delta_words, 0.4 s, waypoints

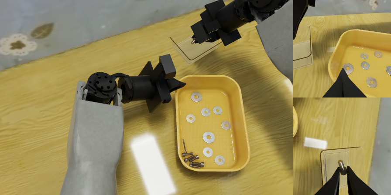R 132 563 413, -52 84 11, -47 -39 79, 12. L 84 586 289, 88 40 26, 28 1 -96, 0. Camera 662, 0 92 40, 100 0 0

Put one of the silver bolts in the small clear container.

R left 2 down 8 away 24 tipnear 4 cw 3 close 7 L down 10 near 4 tipnear 2 ccw 1 tipleft 1
